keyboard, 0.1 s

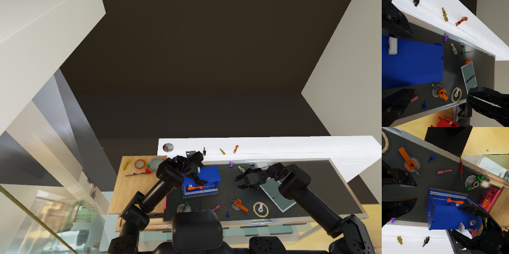R 282 967 487, -46 87 19, -30 -35 88, 24. L 110 1016 560, 70 70 11, 15 1 -99, 103. Camera 1179, 1 73 68, 100 -2 0

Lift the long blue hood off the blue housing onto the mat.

L> x40
